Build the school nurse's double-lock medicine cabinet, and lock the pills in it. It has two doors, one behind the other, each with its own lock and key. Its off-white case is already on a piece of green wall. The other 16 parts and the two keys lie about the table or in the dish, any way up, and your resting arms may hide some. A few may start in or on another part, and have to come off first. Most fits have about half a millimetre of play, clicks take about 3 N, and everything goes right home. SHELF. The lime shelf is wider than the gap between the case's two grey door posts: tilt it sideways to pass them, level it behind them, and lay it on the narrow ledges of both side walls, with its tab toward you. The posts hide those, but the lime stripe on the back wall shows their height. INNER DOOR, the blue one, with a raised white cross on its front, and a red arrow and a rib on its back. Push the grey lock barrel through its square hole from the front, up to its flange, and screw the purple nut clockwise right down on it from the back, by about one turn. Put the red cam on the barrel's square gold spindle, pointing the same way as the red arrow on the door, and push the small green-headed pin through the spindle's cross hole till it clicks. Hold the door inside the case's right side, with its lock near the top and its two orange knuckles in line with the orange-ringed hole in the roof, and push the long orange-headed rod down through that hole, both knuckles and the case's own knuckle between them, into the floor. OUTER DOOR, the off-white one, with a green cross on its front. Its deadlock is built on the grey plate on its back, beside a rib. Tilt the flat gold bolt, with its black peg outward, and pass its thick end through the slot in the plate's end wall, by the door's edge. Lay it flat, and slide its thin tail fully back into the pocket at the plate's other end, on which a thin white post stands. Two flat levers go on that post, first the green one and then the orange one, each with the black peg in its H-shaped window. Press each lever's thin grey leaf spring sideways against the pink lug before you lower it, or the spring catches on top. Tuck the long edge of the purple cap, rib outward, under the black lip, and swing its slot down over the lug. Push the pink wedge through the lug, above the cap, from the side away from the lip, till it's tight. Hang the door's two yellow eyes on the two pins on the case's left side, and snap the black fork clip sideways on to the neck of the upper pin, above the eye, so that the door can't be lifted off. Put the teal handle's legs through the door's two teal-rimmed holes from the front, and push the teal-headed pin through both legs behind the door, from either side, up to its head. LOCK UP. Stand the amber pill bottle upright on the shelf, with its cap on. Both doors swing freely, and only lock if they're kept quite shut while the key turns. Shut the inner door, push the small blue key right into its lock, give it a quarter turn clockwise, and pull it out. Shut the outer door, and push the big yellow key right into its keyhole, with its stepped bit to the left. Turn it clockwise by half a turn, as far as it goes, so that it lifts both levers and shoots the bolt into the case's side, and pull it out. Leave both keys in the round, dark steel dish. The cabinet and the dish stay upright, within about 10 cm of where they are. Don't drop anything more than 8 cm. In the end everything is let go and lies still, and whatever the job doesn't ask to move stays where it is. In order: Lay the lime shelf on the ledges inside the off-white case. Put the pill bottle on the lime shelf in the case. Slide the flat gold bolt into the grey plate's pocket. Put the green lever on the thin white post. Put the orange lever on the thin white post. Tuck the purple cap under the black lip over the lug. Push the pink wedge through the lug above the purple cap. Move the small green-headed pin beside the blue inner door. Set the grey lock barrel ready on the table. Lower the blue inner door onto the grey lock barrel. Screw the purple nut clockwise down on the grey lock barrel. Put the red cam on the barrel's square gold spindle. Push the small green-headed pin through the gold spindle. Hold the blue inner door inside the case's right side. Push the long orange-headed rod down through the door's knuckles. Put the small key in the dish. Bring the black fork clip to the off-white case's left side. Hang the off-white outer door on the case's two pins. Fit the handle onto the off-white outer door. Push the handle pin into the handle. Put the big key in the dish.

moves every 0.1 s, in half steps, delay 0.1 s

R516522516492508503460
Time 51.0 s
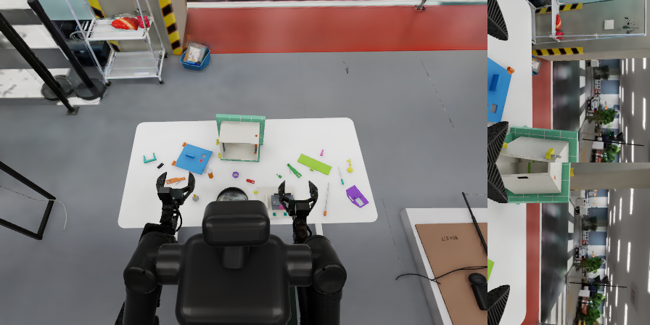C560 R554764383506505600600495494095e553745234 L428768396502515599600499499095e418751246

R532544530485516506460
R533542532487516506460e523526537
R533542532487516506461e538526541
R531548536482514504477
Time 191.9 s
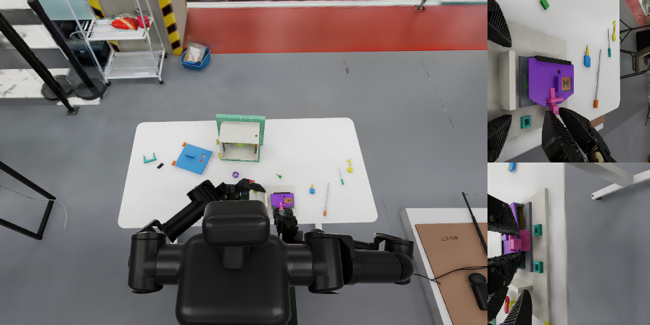C560 R541805362498571570400499499023e615723289 L528811373586551501501499400083e417755309

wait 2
R500472500
R500444500
R498438512502494502507 L488478500
R499450520502486502507 L476456499
R504472542502474500505 L468444500
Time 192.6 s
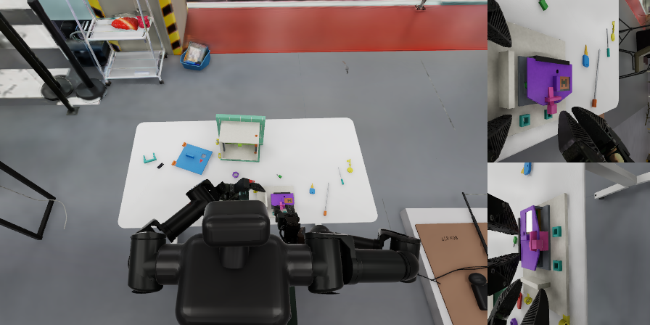C560 R541796363496571570400499495026e618718290 L527809373586551500501499400083e416755309

R506490560502464500500 L469446498
R516500570502464498500 L482468499
R518502570502464498500 L494490501
R518500570502464498500
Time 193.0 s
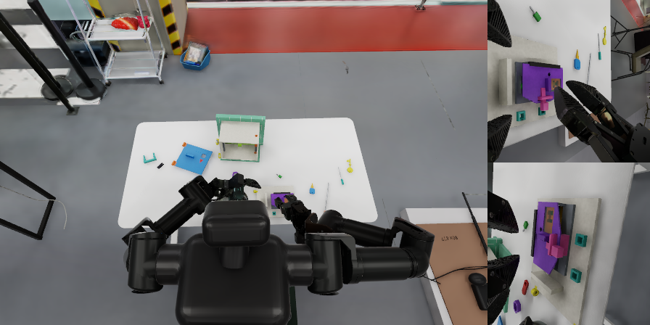C560 R541795374477571566405498469029e621709292 L522800373586551501501500400083e410753308

R520500572504464497500
R518500572504464499500
R518502570502464498500
R517502566502468498500
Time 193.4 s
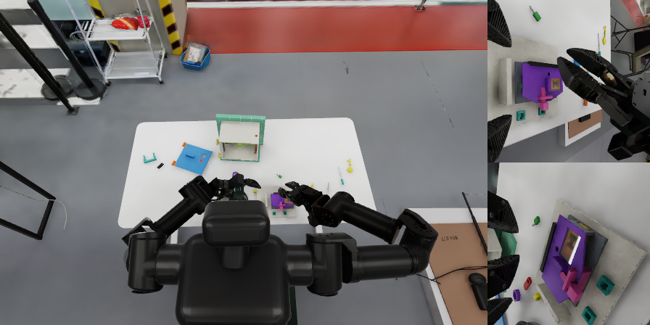C560 R543796387459571557418498443029e621707296 L522800373586551501501500400083e410753308

R514500559502474500500
R510502545502480500500
R508500525502490500500
R505502520500490500500
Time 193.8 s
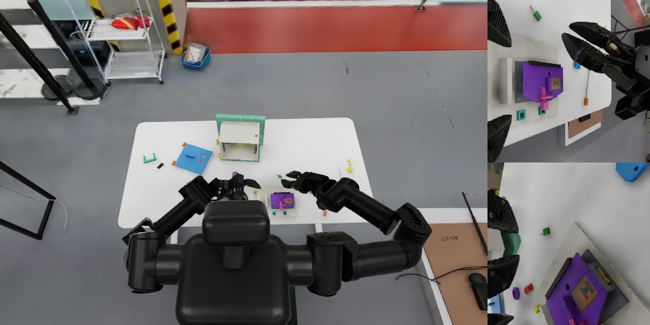C560 R545796397449571550429499429029e619710301 L522800373586551501501499400083e410753308

R501502520500486500500
R505502523502490498500
R504504516500492500500
R502502514500492500500
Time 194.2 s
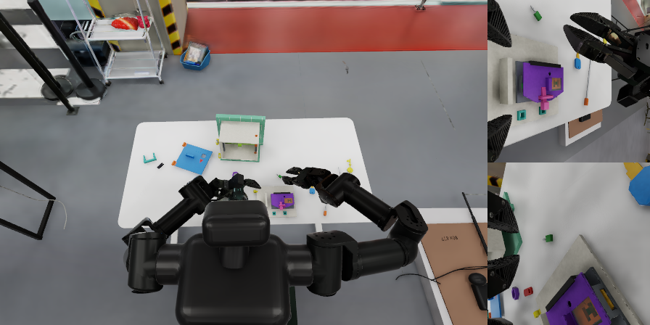C560 R546796401446571545435499424029e617712304 L522800373586551501501499400083e410753308

R502502516500492500500
R500500514500490500500
R502502512500492500500
R501500508e494512501
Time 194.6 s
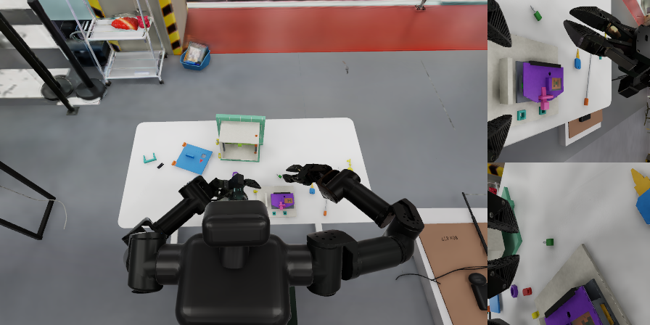C560 R546796403443571541441499420029e616713306 L522800373586551501501499400083e410753308

Re497510496
hold
hold
R498502498
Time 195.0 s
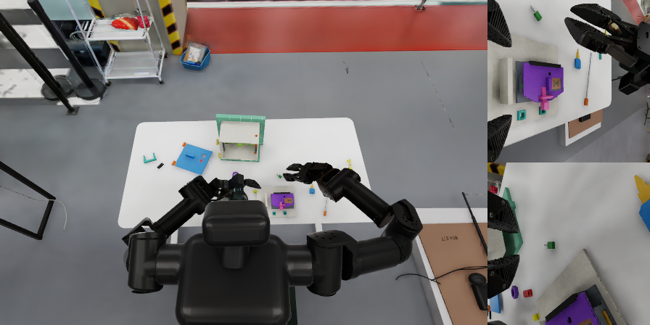C560 R546796404442571541441499419029e615714307 L522800373586551501501499400083e410753308

hold
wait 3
R494524503
R491544505
R492544499
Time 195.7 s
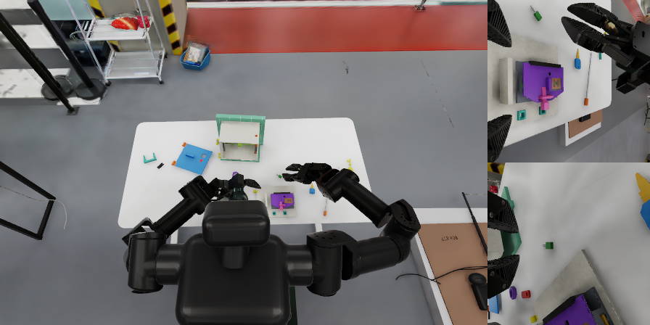C560 R545799405442571541441499419029e614716307 L522800373586551501501499400083e410753308

R496536501
R497530505
R496528503
R498522502
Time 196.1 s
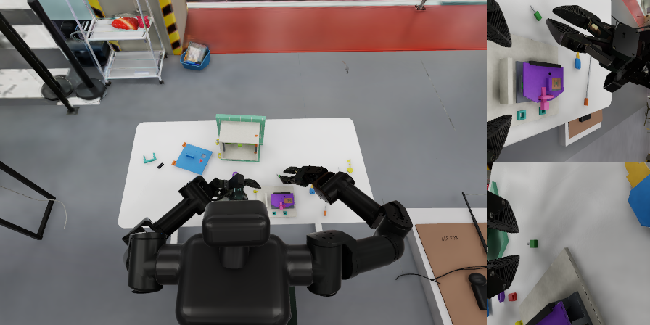C560 R544806405442571541441499419029e612720309 L522800373586551501501499400083e410753308

R498516500
R498514500
R498514500
R498516500
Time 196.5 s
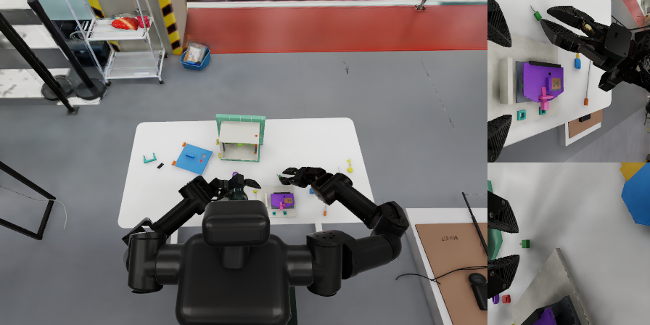C560 R543809406442571541441499419029e610722309 L522800373586551501501499400083e410753308

R498516500
R500514500
R500508500
hold
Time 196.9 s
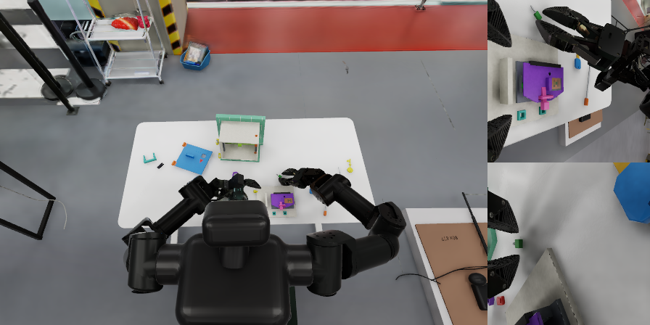C560 R543811406442571541441499419029e609723310 L522800373586551501501499400083e410753308

hold
hold
hold
R502500500502500500471
R502500500502500500471
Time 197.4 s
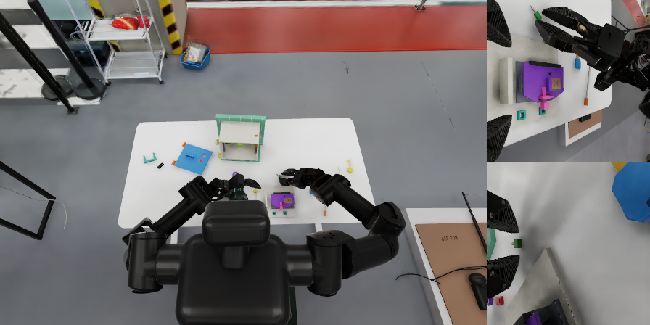C560 R543812406442571541441499419025e609723310 L522800373586551501501499400083e410753308

R502502500500500500480
R500500500500500500490
R502500500500500500490
R500500500500500500490
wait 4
L474488489
L451474479
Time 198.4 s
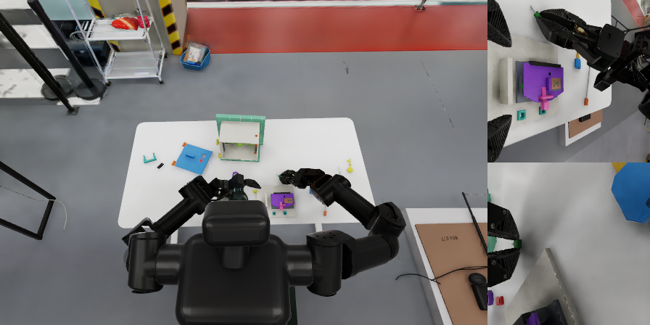C560 R543812406442570541441499419011e609723310 L521800372586551501501499400083e409753307

L438470476
L461476481
L461478483
L450472477
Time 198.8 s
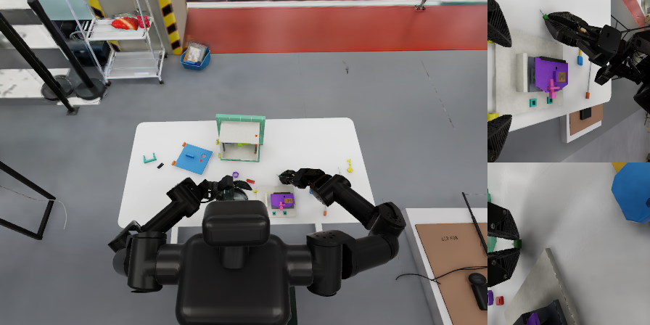C560 R543812406442570541441499419011e609723310 L511795368586551501501499400083e400750302

L438470476
L461478483
L461478483
L450472477
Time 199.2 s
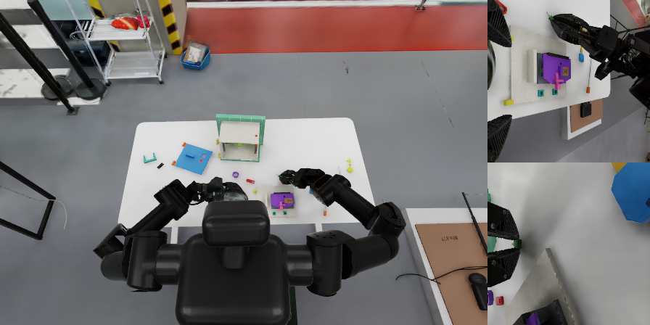C560 R543812406442570541441499419011e609723310 L501790364586551501501499400083e391745297

L440472478
L461478483
L468482486
L470482486
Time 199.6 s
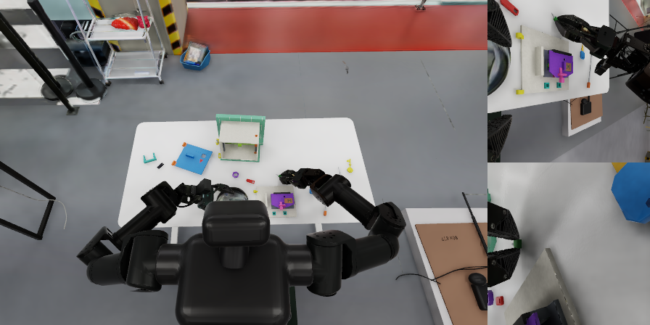C560 R543812406442570541441499419011e609723310 L492785360586551501501499400083e383739292

L470484490
L477486491
L481490495
L485492496
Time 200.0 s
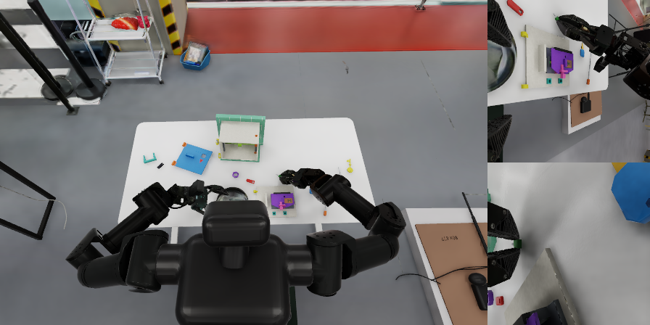C560 R543812406442570541441499419011e609723310 L486782357586551500501499400083e378734289

L487492496
L489492495
L490494497
L490492497
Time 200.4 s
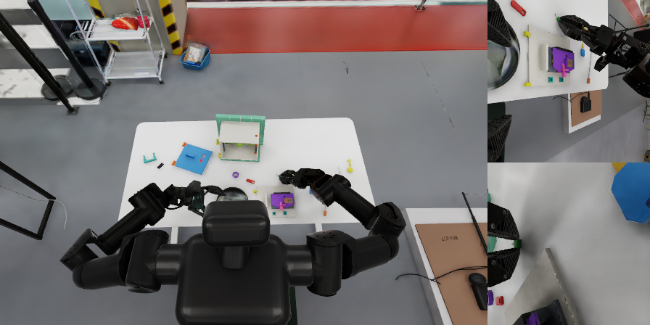C560 R543812406442570541441499419011e609723310 L483781356586551500501499400083e376731288

L492494499
L496498501
hold
hold
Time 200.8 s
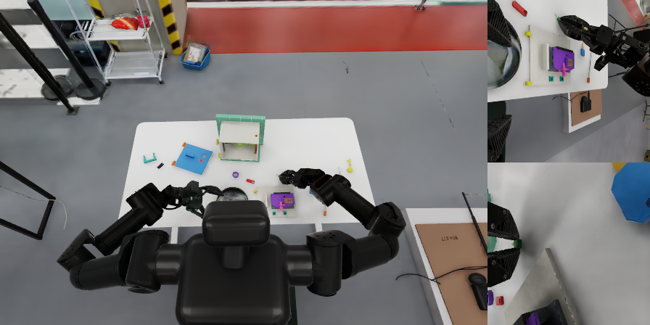C560 R543812406442570541441499419011e610723310 L482780356586551500501499400083e375729287

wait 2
R502472500
R502444500
R481436507
R456448506
